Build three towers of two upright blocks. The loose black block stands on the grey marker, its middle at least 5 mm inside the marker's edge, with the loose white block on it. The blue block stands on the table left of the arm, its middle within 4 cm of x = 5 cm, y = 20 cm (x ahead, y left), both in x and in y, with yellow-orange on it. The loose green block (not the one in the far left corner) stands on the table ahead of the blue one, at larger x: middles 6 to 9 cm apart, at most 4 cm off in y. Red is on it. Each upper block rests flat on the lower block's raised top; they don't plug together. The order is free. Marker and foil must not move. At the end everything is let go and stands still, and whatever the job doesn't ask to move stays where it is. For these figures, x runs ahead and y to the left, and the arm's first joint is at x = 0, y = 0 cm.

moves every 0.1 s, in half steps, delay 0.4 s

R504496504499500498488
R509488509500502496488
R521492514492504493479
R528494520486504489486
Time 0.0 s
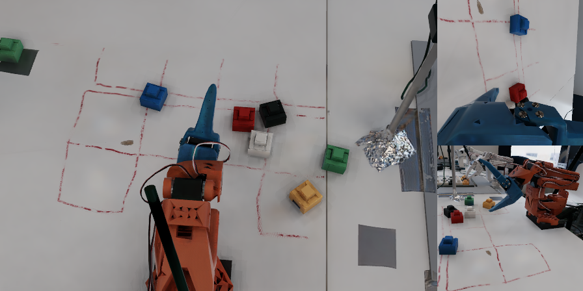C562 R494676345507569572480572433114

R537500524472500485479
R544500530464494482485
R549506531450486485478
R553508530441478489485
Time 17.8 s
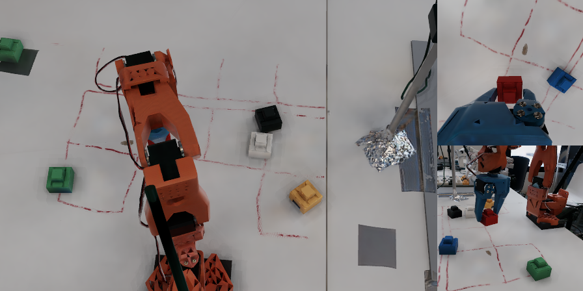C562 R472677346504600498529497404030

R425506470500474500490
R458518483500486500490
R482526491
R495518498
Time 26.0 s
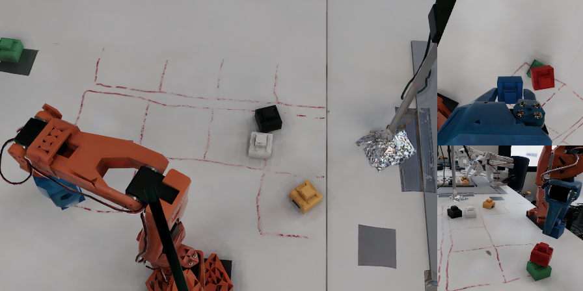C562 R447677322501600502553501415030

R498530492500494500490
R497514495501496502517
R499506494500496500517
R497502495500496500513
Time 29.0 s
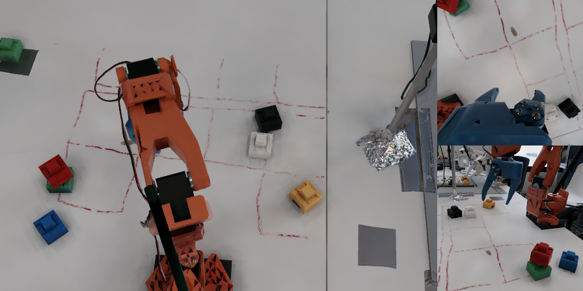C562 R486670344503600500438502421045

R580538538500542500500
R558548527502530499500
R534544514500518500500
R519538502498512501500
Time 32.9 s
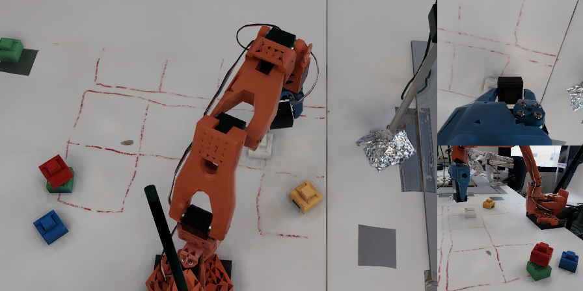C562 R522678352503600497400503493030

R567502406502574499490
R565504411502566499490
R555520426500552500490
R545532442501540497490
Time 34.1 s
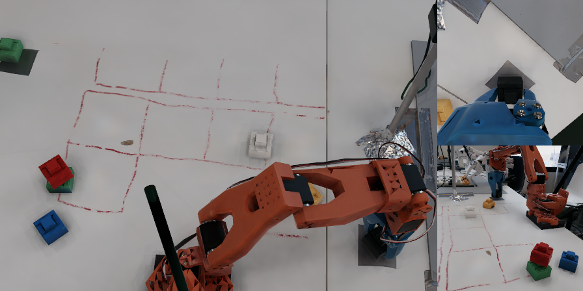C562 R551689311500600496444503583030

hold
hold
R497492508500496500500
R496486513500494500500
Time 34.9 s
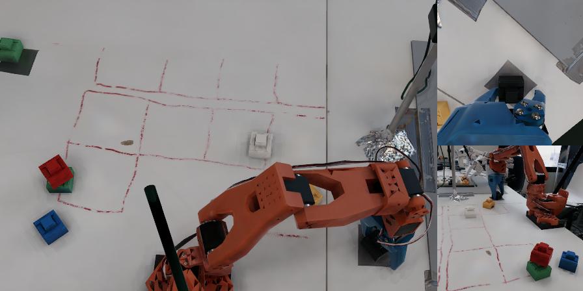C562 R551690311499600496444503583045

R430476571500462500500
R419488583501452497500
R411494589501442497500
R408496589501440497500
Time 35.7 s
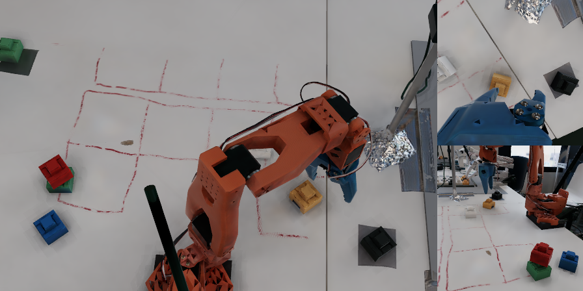C562 R531679331501600497417503556045

R462514539502474499500
R473520522498484501500
R487512511498492501500
R492504506
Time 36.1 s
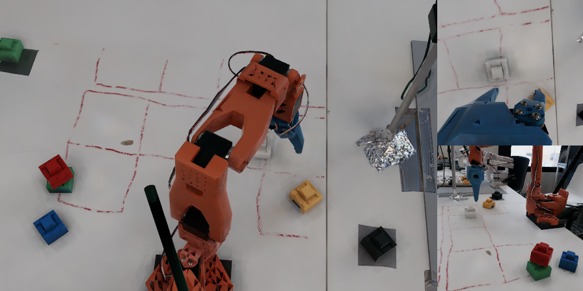C562 R516679345503600498403503524045

R496500504
R496500504
R496500504
R496500504
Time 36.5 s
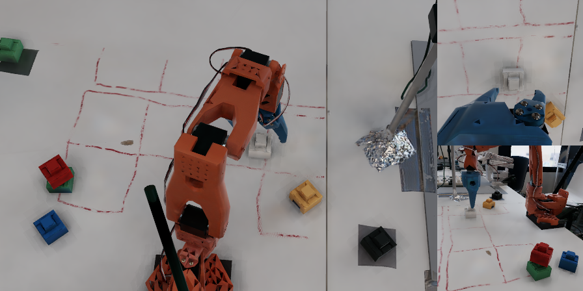C562 R512682348503600497401503515045

R497500504
hold
hold
hold
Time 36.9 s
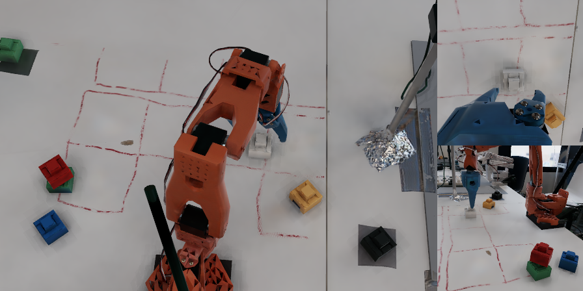C562 R512682349503600497401503515045

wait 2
R500514500
R498530501
R497534499
R498534496
R504524496498504501500
R509518491498508501500
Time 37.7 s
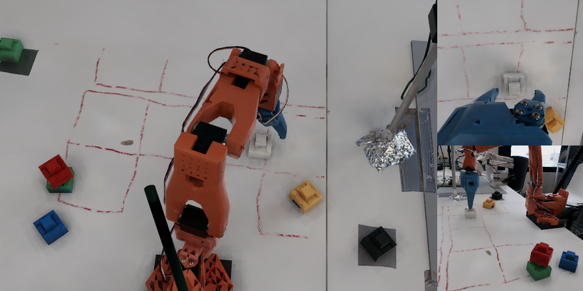C562 R512684350504600500401504514045

R510508493500508500469
R509504496500506500469
R509502496500506500479
R506502495498504501485
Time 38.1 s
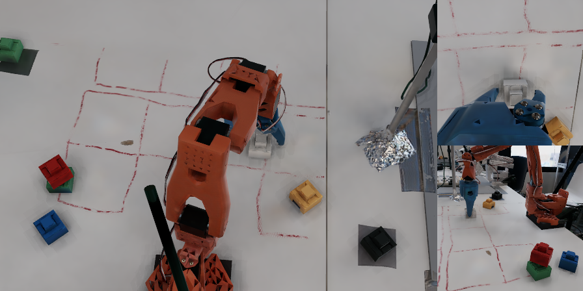C562 R512689351504600501401504514045

R506502495498504501485
R504502494498504501485
R504502494
R506502495
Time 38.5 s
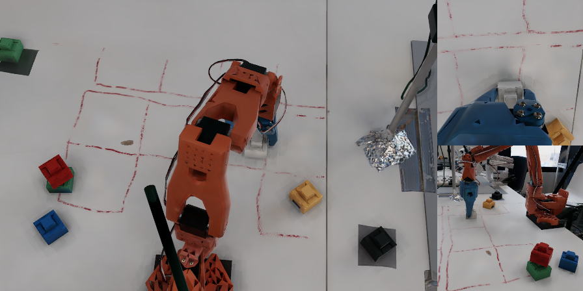C562 R513689351505600501401504515030

R504502496
R502502495
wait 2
R500480500
R503460501502502499490
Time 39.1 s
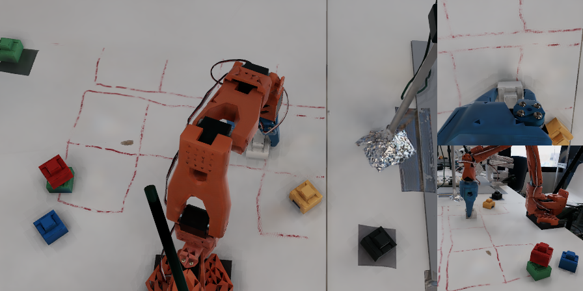C562 R513689351505600501401504516030

R526446480504518498490
R548436462507534496490
R571452436505552497490
R585466424505562497490
R589480413502566499490
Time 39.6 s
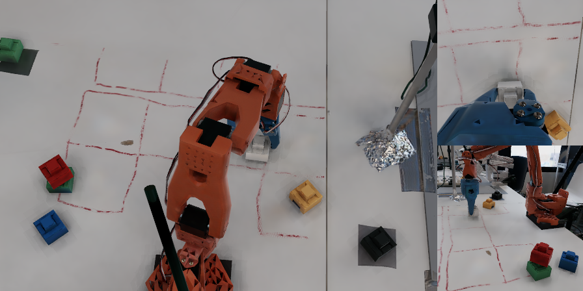C562 R514686348503600497402503519030

R589486415502566499490
R584488418502560499490
R581488421501554497490
R568494435501540497490
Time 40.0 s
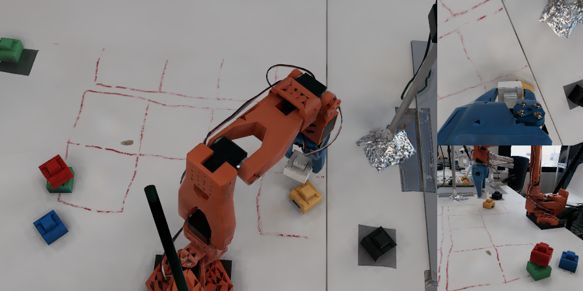C562 R529678335504600498417504555030

R556502447501532497490
R531514473500516500490
R514522488501506497490
R504512500
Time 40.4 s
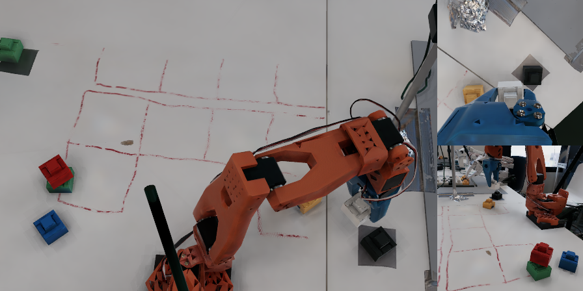C562 R548676316504600498450504587030

hold
R503496501
R503496501
R503494501
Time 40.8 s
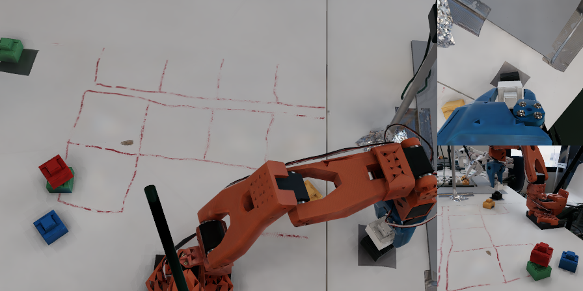C562 R552679312504600497457504590030

R501496502
hold
R503506501
R504512500
R500512500499500503490
R497512499
R497508499499500503517
R497504499499500503517
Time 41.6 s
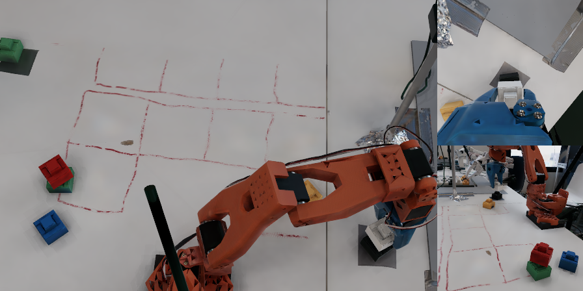C562 R553680313506600498457505590030

R498502501500500500513
hold
hold
hold
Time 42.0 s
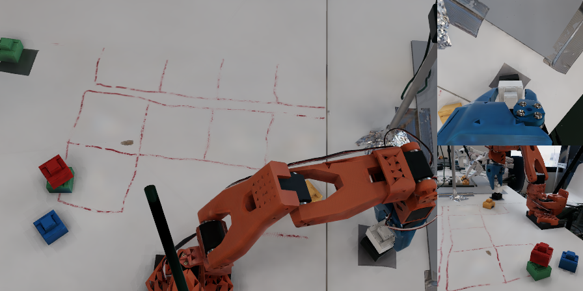C562 R553681312504600497457504590037

hold
hold
hold
hold
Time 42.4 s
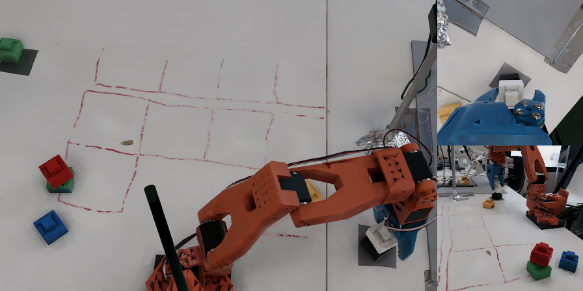C562 R553682312504600497457504590045

hold
R499492507500496500500
R496484515500492500500
R493466513500496500500
R494448510
R476456523
R454474538501494497500
R425500555500486500500
R409516564501484502500
R413526559499480503500
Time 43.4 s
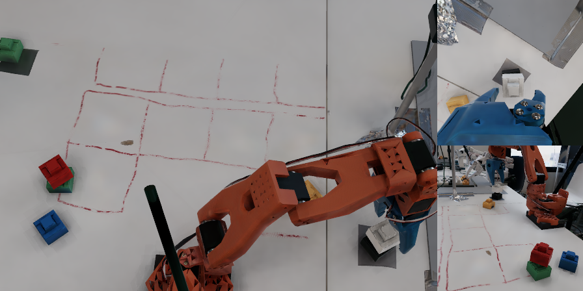C562 R551675314503600497457504590045

R428526549499480503500
R451528531499486503500
R471528519498488501500
R487516509
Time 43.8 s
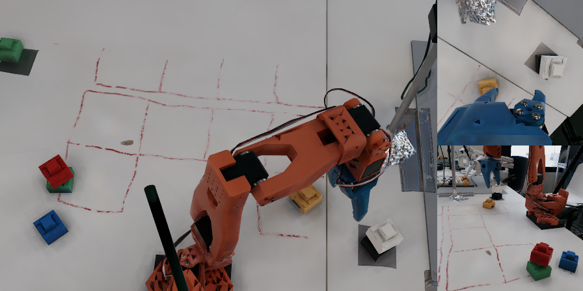C562 R536676324503600498451503587045

R493504504
hold
hold
hold
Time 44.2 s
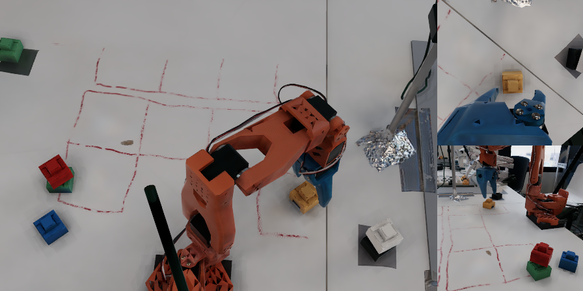C562 R528682330502600497444504583045

R499500503
hold
hold
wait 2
R499516503
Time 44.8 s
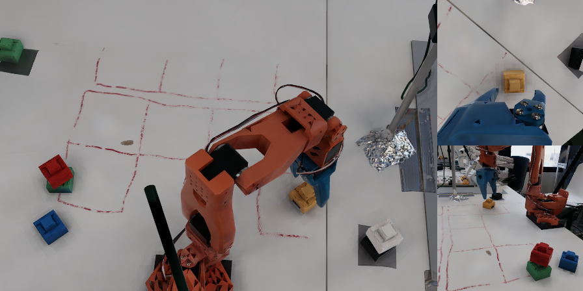C562 R527682330502600497443504582045

R500530500
R496534497
R496534497
R501526493497504504500
R503518487497506504500
R505510488499506503469
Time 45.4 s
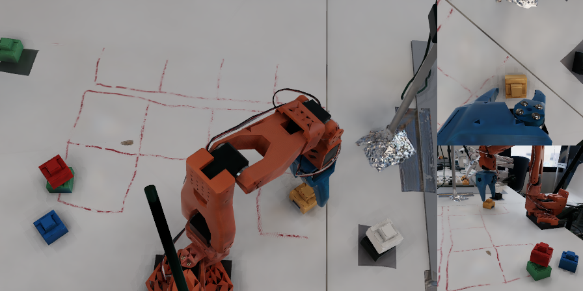C562 R528686331504600499442503582045

R504506491498506501469
R503504492499506503479
R503504492499504503485
R501504493499504503485
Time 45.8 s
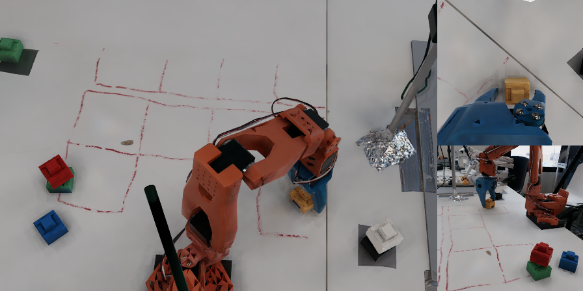C562 R528689330503600498443503582036

R501504493499504503485
R501504493
R502502495
R500502496
R500502496
hold
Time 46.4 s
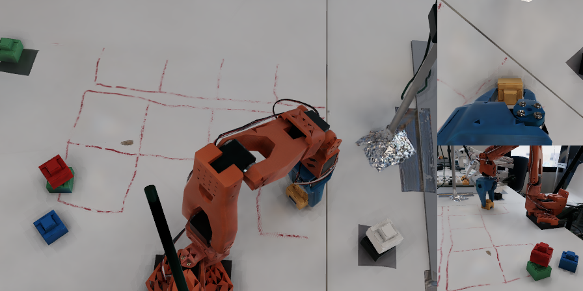C562 R528689330503600498443503582030

hold
hold
hold
R497482504500498500490
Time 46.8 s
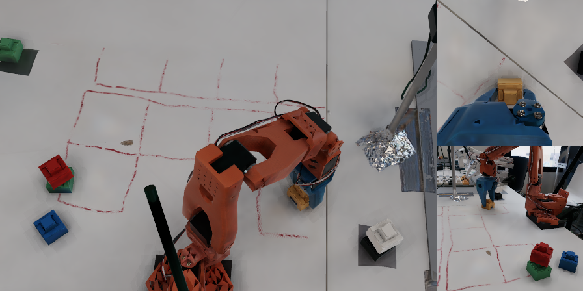C562 R528689330503600498444503583030

R496462509502496499490
R469446522503480496490
R446438536506466495490
R410454543504444496490
R387472543504430498490
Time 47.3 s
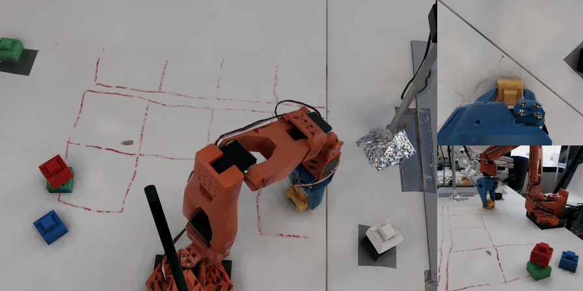C562 R527689329500600496444504583030

R377480535504422498490
R374484525504418500490
R372484513504416500490
R371484502507414501490
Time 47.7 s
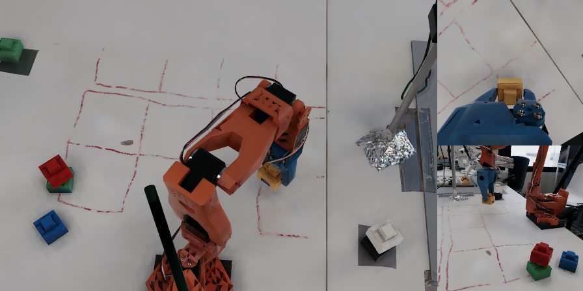C562 R511680336502600496420504560030

R372486486505414502490
R372488472501416502490
R377488459501420502490
R378488449502422504490
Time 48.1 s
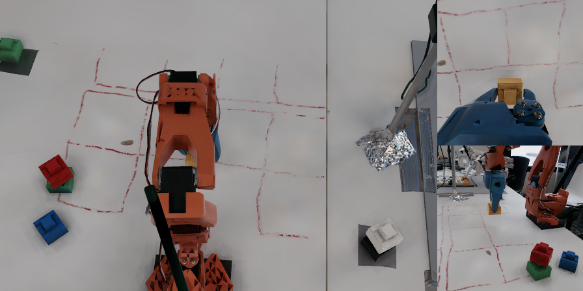C562 R486678339503600499400503506030

R387486440502430504490
R397486433502436504490
R416494439503448505490
R431502447502460508490
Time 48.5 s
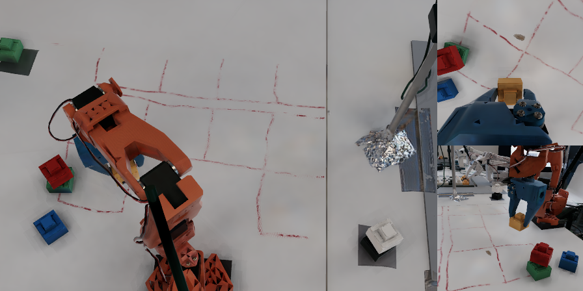C562 R464677333504600500410503457030

R459512467503478505490
R479518481502488504490
R491508491502494504490
R494500492
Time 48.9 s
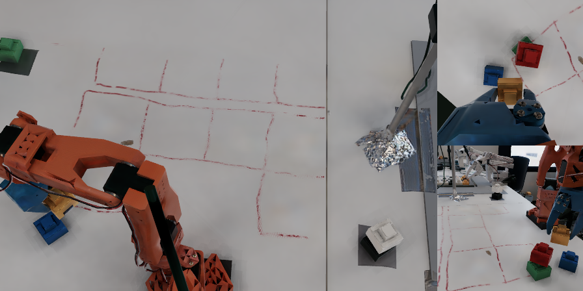C562 R445677320504600501435503424030

R493494495502496504490
R493494495502496504490
R493492495501496506490
R495492494501496506490
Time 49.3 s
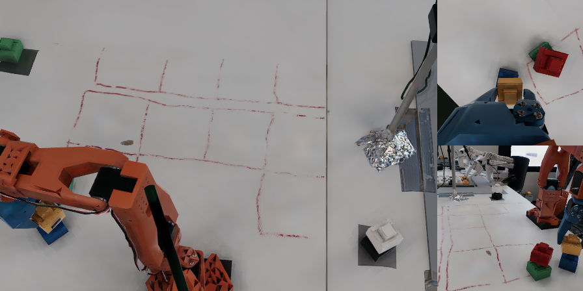C562 R443680319503600501438503422030

R494494496
R495496498
R497496499
hold
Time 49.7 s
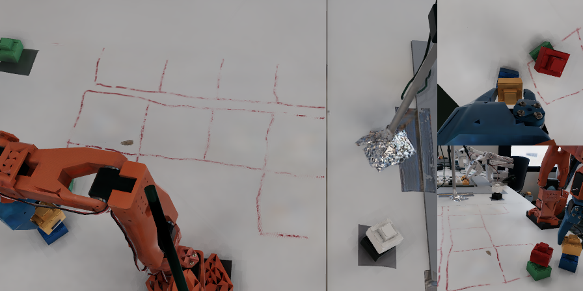C562 R442680319503600501439503421030

hold
hold
hold
R499506498
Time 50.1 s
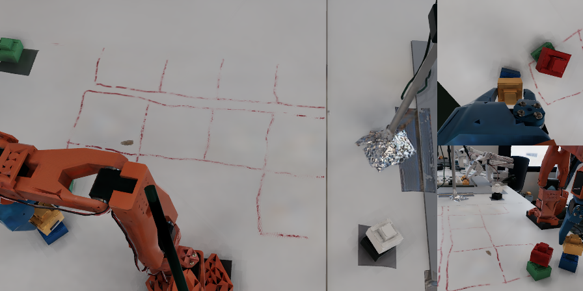C562 R442679318502600501439502421030

R499514498
R502512499501498502490
R500506500
R500502500500500500517
R500500500501500502517
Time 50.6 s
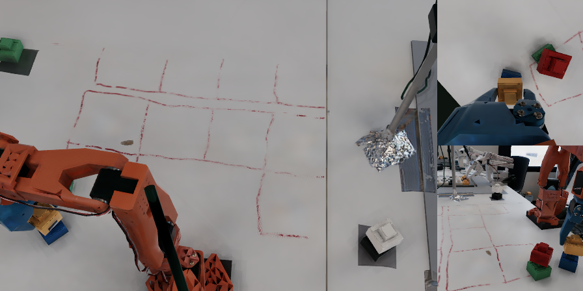C562 R441680318500600502439502420030

R500500500501500502514
hold
hold
hold
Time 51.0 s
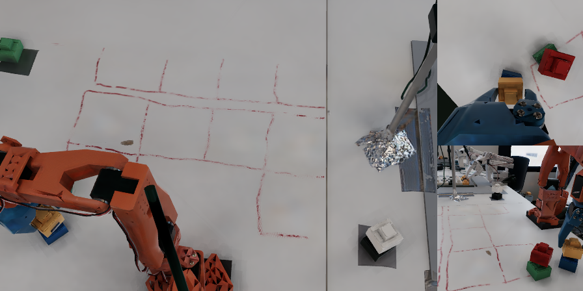C562 R442681318499600502440501420037

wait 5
R496494497500498500500
R495488494500496500500
R500468496501498502500
R504450498500500504500
R508438498503500510500
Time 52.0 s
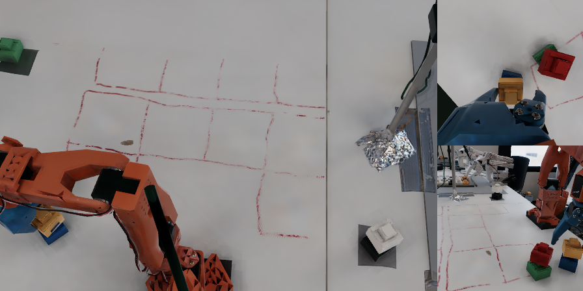C562 R442681318499600502440501420046

R516436496504500512500
R520454495502500508500
R521474494501500506500
R513490496
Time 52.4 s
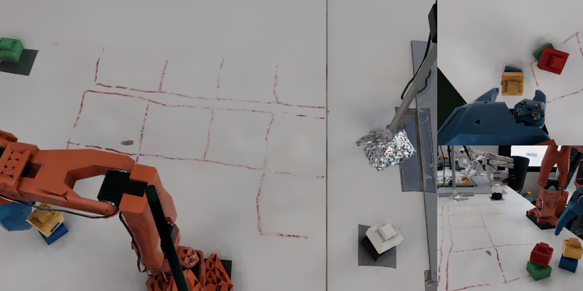C562 R442673317496600503441500419046

R508498498
R504500500
hold
hold
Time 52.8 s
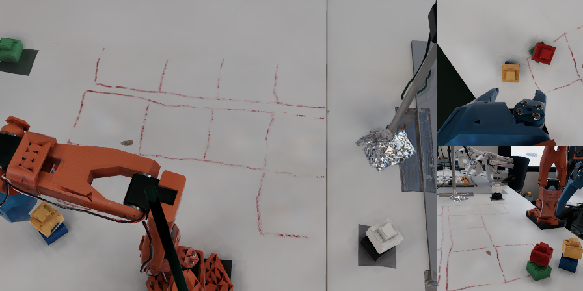C562 R444666316489599505441497419046

hold
hold
hold
hold
